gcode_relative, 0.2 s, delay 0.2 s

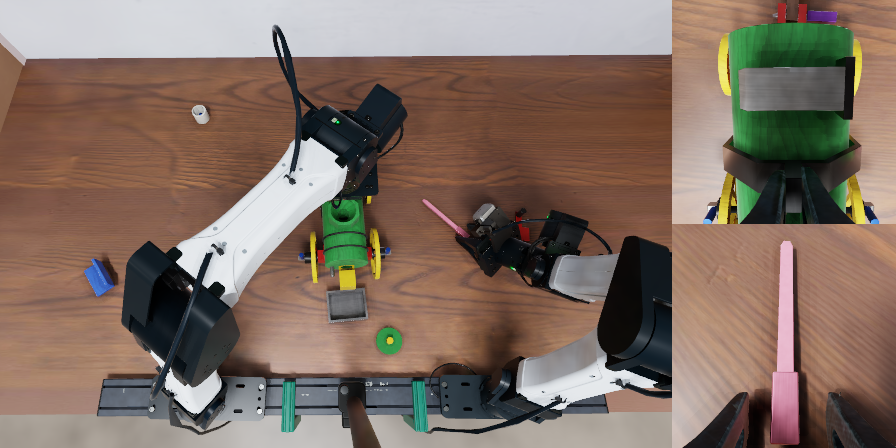R 309 -243 13, 56 56 -61, 70 -72 -1, 33. L 346 18 176, 27 1 -96, 6 -100 0, 7. Camera 56 27 794, 34 0 -94, 0 -100 0

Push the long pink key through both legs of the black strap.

T1 G91 G1 X0.0 Y0.0 Z0.0 A0.0 B0.0 C0.0 S33.5
T2 G91 G1 X-0.4 Y0.0 Z-0.1 A-0.1 B0.1 C0.0 S0.0
